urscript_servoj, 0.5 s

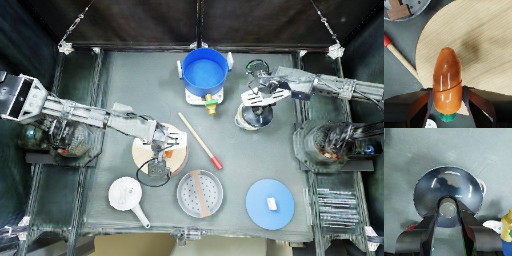R joints -26 -11 34 1 67 50, 107 -217 114, -1 -2 -100, -26 97 -2, 25. L joints -8 1 15 6 67 78, -25 96 145, 8 -11 -99, 1 99 -11, 30. Camera -211 12 924, 29 1 -96, 2 -100 0
servoj([-0.4488, -0.1938, 0.5852, 0.0116, 1.1698, 0.8788]) # right
rq_move(156) # right
servoj([-0.1409, 0.0151, 0.2669, 0.1094, 1.1722, 1.3666]) # left
rq_move(134) # left

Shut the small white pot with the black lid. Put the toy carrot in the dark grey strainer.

servoj([-0.4543, -0.1742, 0.6145, 0.0080, 1.1071, 0.8784]) # right
rq_move(255) # right
servoj([-0.2922, 0.1134, 0.1409, 0.1502, 1.1687, 1.1249]) # left
rq_move(255) # left
